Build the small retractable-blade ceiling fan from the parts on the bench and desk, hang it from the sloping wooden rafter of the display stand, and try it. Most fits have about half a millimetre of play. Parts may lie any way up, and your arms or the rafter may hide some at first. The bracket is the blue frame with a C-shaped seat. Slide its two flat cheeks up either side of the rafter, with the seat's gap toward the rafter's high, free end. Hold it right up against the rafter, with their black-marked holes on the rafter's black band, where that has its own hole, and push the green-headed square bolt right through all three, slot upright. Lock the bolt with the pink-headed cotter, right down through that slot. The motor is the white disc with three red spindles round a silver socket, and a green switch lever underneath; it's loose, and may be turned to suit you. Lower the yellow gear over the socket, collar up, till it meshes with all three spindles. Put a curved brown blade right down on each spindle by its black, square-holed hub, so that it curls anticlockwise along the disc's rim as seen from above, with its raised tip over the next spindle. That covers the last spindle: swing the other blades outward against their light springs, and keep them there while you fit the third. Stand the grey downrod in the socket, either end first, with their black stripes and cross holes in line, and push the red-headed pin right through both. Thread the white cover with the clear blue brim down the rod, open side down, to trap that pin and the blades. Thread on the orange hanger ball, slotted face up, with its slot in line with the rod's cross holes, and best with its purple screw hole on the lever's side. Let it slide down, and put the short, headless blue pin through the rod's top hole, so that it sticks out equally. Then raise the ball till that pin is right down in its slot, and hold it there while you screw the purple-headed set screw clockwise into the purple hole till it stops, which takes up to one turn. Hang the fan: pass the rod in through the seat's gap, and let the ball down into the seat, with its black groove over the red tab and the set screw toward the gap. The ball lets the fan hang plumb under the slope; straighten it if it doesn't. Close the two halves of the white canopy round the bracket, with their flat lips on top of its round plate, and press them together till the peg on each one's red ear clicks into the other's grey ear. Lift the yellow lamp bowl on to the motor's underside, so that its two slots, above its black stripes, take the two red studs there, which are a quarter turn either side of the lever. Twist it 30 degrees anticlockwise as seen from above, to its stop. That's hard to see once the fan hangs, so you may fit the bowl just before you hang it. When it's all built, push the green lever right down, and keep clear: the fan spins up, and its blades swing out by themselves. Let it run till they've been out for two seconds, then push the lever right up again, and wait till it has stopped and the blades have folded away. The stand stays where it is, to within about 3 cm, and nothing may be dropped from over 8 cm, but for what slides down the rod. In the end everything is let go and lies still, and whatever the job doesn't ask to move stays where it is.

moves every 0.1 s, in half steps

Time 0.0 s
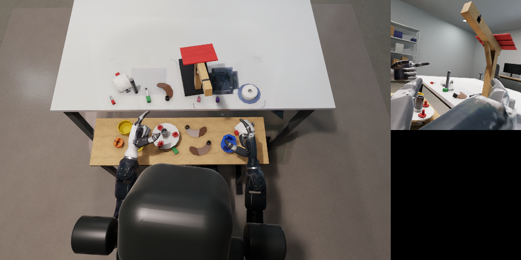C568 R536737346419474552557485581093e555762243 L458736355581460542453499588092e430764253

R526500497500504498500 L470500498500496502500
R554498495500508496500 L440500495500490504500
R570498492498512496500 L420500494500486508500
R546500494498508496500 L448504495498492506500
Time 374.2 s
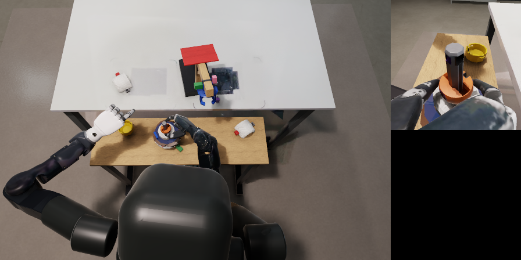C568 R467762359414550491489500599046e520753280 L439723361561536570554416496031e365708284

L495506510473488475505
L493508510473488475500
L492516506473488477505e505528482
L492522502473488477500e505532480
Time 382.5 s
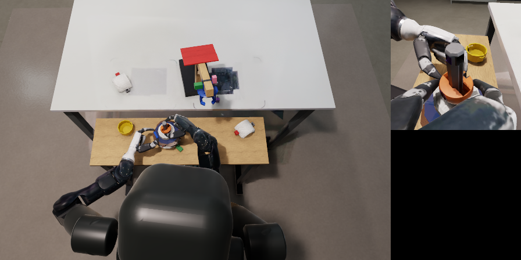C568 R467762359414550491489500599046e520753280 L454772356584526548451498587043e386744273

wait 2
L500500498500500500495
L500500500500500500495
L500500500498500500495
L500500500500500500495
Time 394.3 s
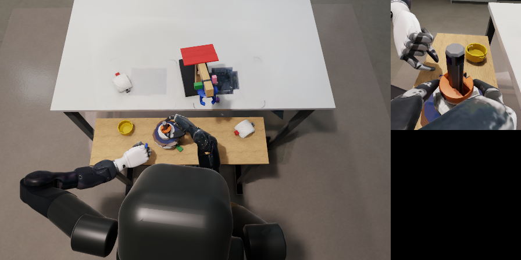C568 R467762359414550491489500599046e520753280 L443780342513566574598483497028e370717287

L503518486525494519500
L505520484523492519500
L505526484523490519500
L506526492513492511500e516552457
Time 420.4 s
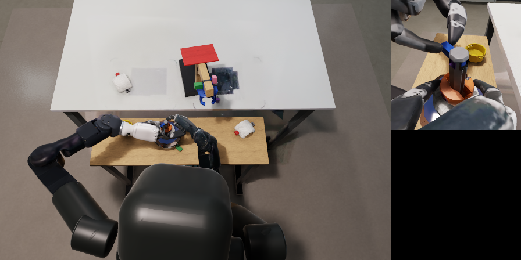C568 R467762359414550491490499599045e520753280 L466747355561550562570502429013e379706307

L500500500500500500511
hold
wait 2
L494500494
L487500489
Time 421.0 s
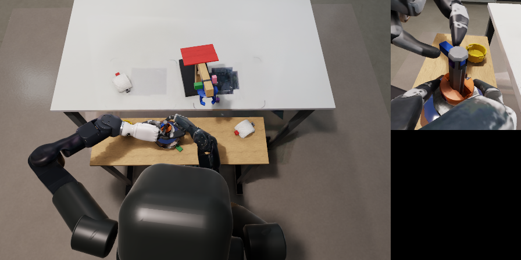C568 R467762359414550491489499599045e520753280 L466747355561550562570502429017e379706307

L487502491
L489502491
L489502489
L487502489
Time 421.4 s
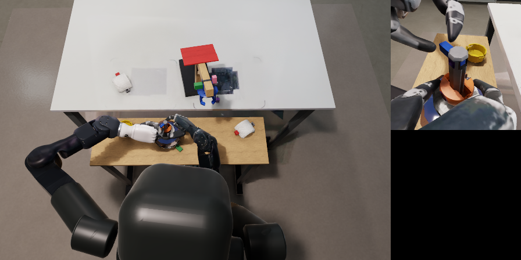C568 R467762359414550491489499599045e520753280 L464747354561550562570502429017e378705306

L489502487500498500493
L493500486500500500493
L497500490500500500484
L498500496500500500485
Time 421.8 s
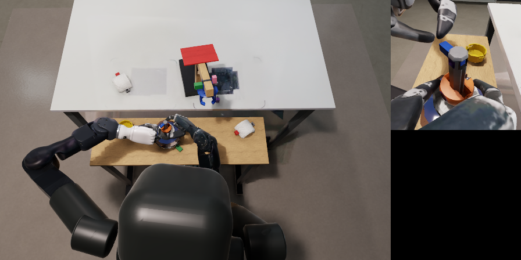C568 R467762359414550491489499599045e520753280 L464747352560550562571502429001e376704304

L498502496
L498502498
L498502498
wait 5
L504500502
L506500504
L506500506
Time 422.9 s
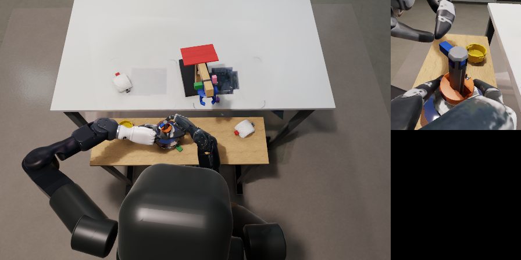C568 R467762359414550491489499599045e520753280 L463747352560550562571502429000e376705304

L508500508
L510500507
L511500509
L509498510
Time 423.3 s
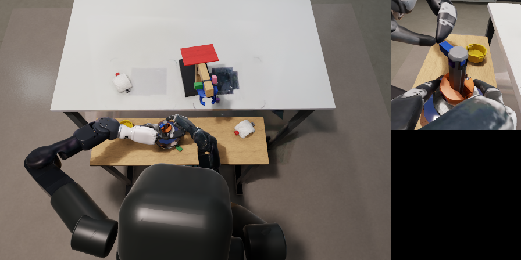C568 R467762359414550491489499599045e520753280 L465747353561550562571502429000e377705305

L509498510
L506498508
L504498504
hold
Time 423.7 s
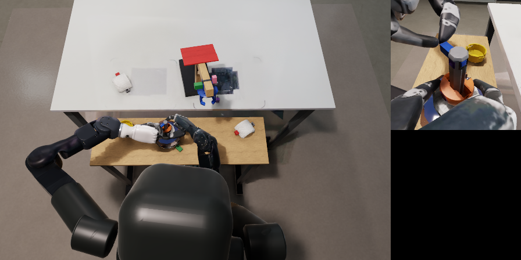C568 R467762359414550491489499599045e520753280 L465747354561550562571502429000e378705306

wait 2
L504500504
L506500506
L506500508
L506500508
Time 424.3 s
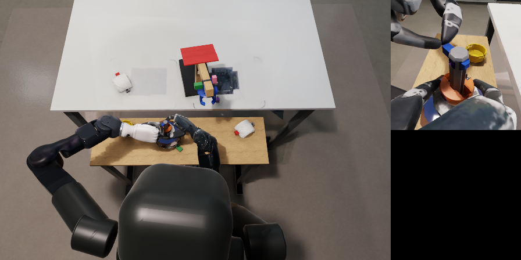C568 R467762359414550491489499599045e520753280 L466747355560550562571502429000e379706307

L504500504
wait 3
L504502502
L506502504
L504500502
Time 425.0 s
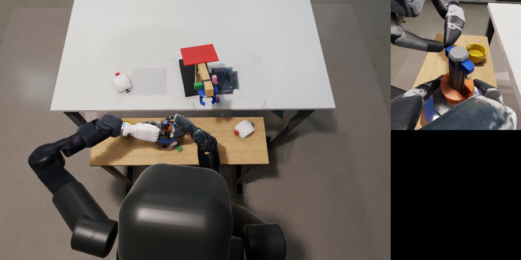C568 R467762359414550491489499599045e520753280 L467747355560550562571502429000e380706307

hold
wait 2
R500500500500500500514 L496500496
L492500492
L485500485500500500514
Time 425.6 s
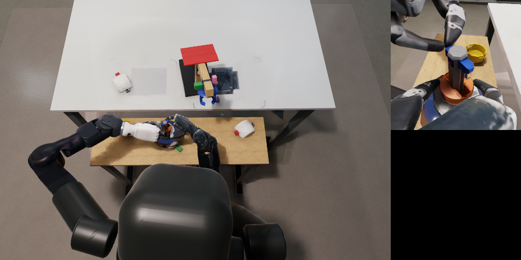C568 R467762359414550491489499599047e520753280 L467747355560550562571503429000e379706307

L479500481500500500510
L483502485500498500505
R500498500500500500510 L485502487500498500515
R500500498500500500510 L487500487500500498516
